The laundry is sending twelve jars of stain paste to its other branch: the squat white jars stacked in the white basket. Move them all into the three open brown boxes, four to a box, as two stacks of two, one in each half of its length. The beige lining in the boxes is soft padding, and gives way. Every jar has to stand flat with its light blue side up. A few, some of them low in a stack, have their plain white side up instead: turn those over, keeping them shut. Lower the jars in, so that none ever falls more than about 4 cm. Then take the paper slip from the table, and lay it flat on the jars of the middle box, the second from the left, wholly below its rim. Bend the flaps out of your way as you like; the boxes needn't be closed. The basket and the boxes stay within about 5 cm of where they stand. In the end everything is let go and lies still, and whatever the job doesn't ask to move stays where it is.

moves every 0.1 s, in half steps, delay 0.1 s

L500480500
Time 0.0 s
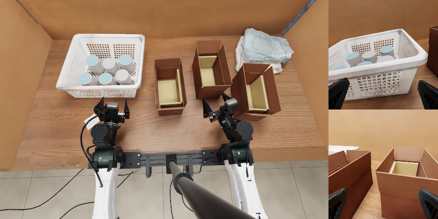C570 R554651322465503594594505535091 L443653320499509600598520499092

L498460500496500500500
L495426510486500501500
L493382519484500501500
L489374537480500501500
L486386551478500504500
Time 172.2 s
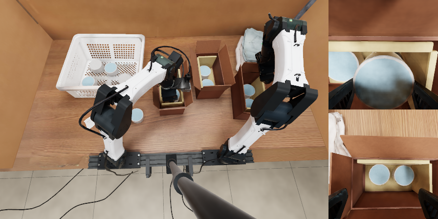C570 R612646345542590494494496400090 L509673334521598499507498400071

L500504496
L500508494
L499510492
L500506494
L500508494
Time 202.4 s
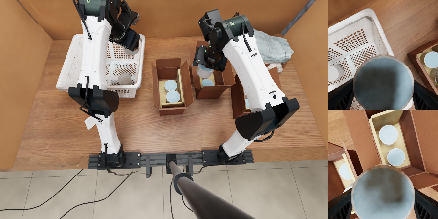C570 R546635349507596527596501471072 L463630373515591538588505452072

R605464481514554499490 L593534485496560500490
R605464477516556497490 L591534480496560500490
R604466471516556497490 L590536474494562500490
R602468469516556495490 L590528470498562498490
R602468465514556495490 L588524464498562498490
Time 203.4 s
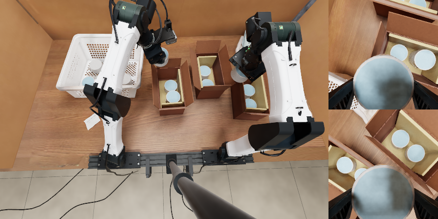C570 R581631339525594522557505418072 L496634361536591520533508406072

R592490445507560491490 L562544466492544497490
R590494446505560490490 L551544480490534497490
R586504446501560490490 L535542491490522497490
R581508448499556490490 L528540500490514499490
R561504458499544490490 L522542504488508499490
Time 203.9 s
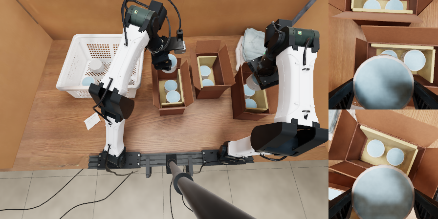C570 R597634331532594511525503403072 L504636356539591511511507401072

R552506466499536490490 L522542504488506499490
R546510473497532490490 L520536505490506499490
R546514475497530490490 L520532503490506499490
R543512481497526490490 L520530503490504499490
R539512483497522490490 L520530503490504499490
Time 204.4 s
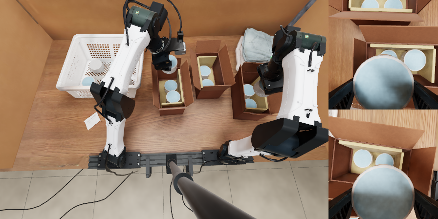C570 R605638325534594501505500400072 L504638356539592510510506401072

R535508487497520490490 L520530503492504497490
R531504488497516490490 L520530505492504497490
R528506492499514490490 L518530503490504499490
R528508496499512490490 L518530501490504499490
R528510498499510490490 L518530501490504499490
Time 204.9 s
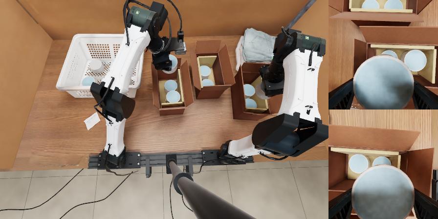C570 R607640325534594498499498400072 L505638356539591510510507401072

R526506496499510490490 L518530503490504499490
R522502492497508490490 L518530503490504499490
R522498492499508490490 L518530503490504497490
R520496493499508490490 L520530505492504497490
R520496493499508492490 L520530505492504497490
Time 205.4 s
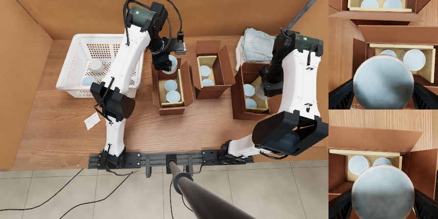C570 R608642325535594498498498400072 L504638356539592510510506401072

R520496493499508492490 L518530505492504499490
R520496493499506492490 L518530501490504499490
R520494493499506492490 L518530503490504499490
R520494493499506492490 L518530503490504499490
R520494493499506492490 L518530503490504499490
R518494493499506492490 L518530505492504499490
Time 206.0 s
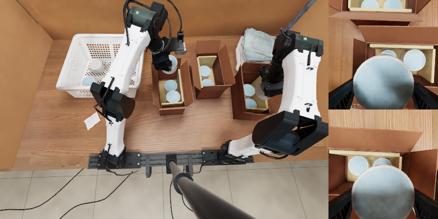C570 R608642325535594497498498400072 L505638356539592510510506401072

R518494493499506492490 L518530505492504497490
R516494495499506492490 L516526503492504499490
R514496495499506492490 L516524503492504499490
R514496495499504492490 L514524503494502498490
R514496495500504494490 L514522503494502498490
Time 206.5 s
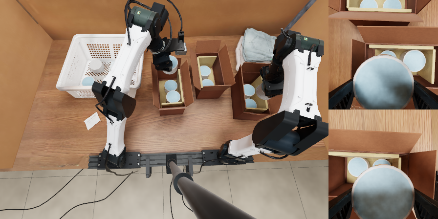C570 R609642325535593497497498400072 L505639356539592508509505401072

R512496495500504494490 L512522501494502498490
R512496497500504494490 L512522499492502499490
R512496495500504494490 L512522499492502499490
R512496495500504494490 L512522499492502499490
R512496495502504494490 L512522499492502499490
R512494497502504494490 L512520499494502498490
R512494495500504494490 L510520499494502498490
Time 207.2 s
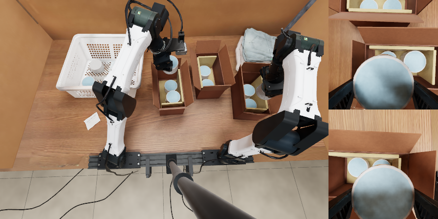C570 R609642325535593497497498400072 L506640356540591508509505401072

R512494495500504494490 L508516499
R512494495500504494490 L506514500
R512494495500504494490 L504514502
R512494495500504494490 L504514502
R512494495500504494490 L504514502
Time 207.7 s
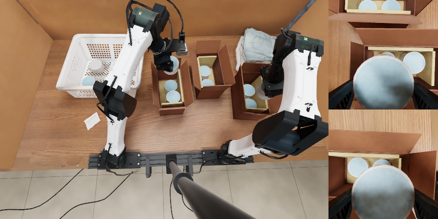C570 R609642325536593497497498400072 L506640356540591507509504400072

R510494497502504494490 L504514502
R508496497 L504514502
R504496498 L504514502
L504514502
L504514502
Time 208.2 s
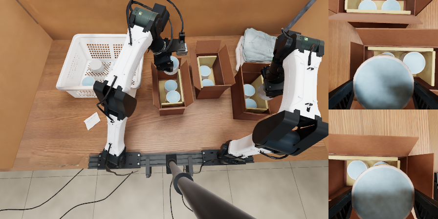C570 R610642324538593496495497400072 L506640356540591507509504400072

L504514502
R502516502 L506534500494502502490
R502534504 L508554499492502503490
R498556500 L504576494490502505490
R496566496 L499580490490502505490
R496570494 L497572486
R495568492 L495560486
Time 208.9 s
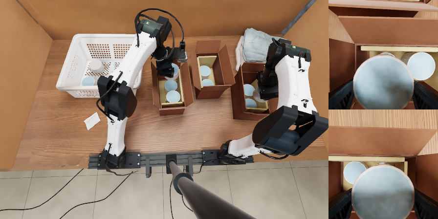C570 R611653326538592495494497400072 L508656357538593501508498400072

R496564494 L497550486
R495558492 L497536486
R498536494 L499512488506502498490
R500530494 L501506488506502498490
R502528498 L504504494508500497490
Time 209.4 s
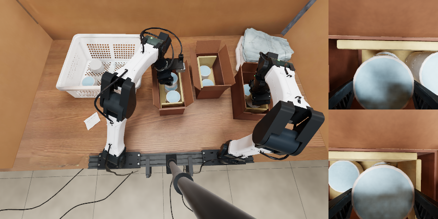C570 R611667325538592495494497400072 L508672356537593499508496400072

R502530496 L503504492506500498490
R502526494 L501502492
R502522496 L502498494506500498490
R502522496 L502496494
R502520498 L502496494
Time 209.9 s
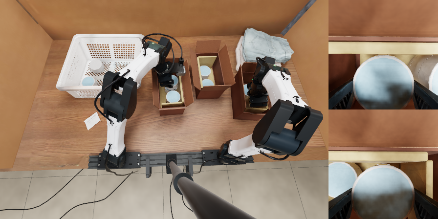C570 R611672325539592497494500400072 L509677356538593500507497400072

R500516496 L502490494
R500518496 L499494492
R500520496 L499500490
R500516498 L497498492
R500512496 L495496492
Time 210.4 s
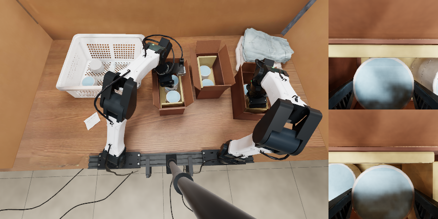C570 R612675325539592497493500400072 L509678357539592502506499400072

R500508498 L495496492
R498508498 L495496492
R498508498 L495496492
R498508498 L495496492
R498508498 L495496492
R498508498 L495496492
R498506498 L495498492
L498496494
hold
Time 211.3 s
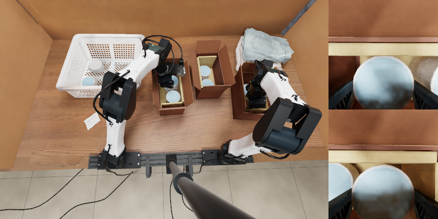C570 R612676325538592496494499400072 L509678356539592502506499400072

hold
hold
hold
R503490508504502500515 L502492504504498500514
R505478514508502497515 L505484510506498498511
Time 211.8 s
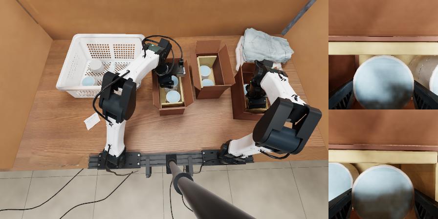C570 R612676325538592496494498400072 L509678355539592501506499400072

R503452518512502497513 L501462514506498498509
R502428522514500495500 L497438518508498497500
R497398520516500495500 L495400520510498497500
R493378517516502495500 L494368526514500495500
R495362514516502495500 L496356528514500495500
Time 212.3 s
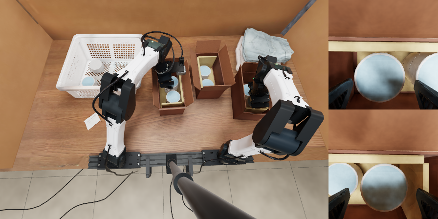C570 R612666325538592496494498400085 L508669353537593498507495400082

R495358514516502495500 L498360528514500495500
R495372512516502495506 L498378528516498493500
R495386510514502497506 L496408528514498493500
R497416510510502497500 L476450532508488497500
R497442512510500497500 L461476541506476498500
